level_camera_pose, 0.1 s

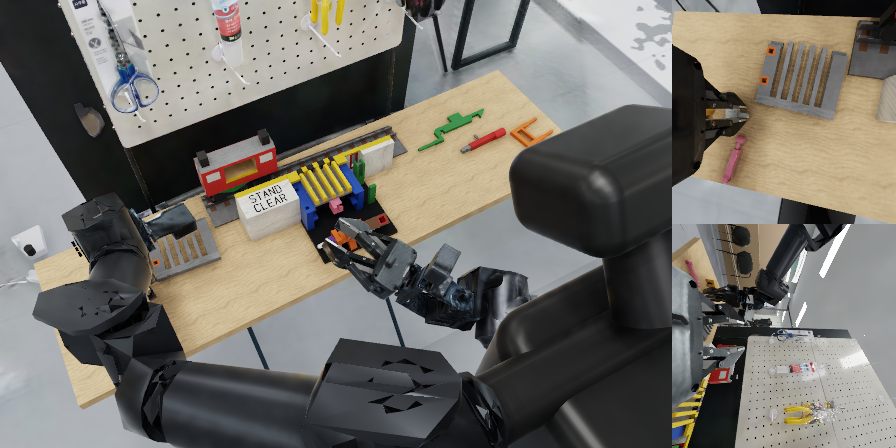R 3 777 505, -84 -30 44, 48 -4 88, 35. L -345 960 498, 0 100 1, 60 1 -80, 14. Camera 1080, 0 83 56, 100 0 0
R501694376416470544548496588035 L414740375500600501560501420014

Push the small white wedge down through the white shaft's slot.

R502695377417470548550500587024 L414737375500600501560501420000
